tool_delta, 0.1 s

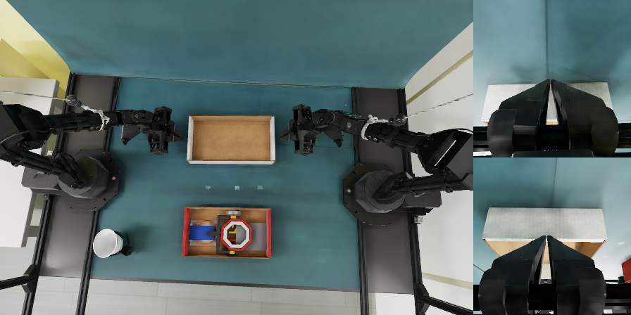R 161 953 307, -54 84 1, -1 1 -100, 0. L -197 999 317, 50 87 -2, 3 1 100, 0. Camera 1026, 0 97 24, 100 0 0

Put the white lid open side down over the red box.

R513501516499502503500 L500500500
